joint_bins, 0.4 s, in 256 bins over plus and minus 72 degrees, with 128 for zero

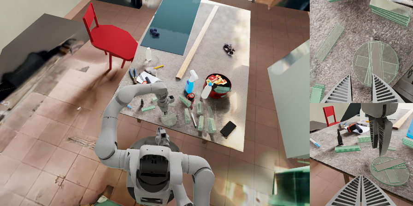R joints -123 -3 -32 -147 -18 -39 -11, 358 -26 81, 83 17 -53, 20 -98 0, 0. L joints -29 4 117 -70 -111 61 2, 507 -58 75, 7 -12 -99, -86 -52 0, 43. Camera -161 -2 1323, 52 2 -85, 7 -100 2

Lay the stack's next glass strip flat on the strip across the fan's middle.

128 128 128 128 128 128 128 0 124 135 134 124 147 125 107 93
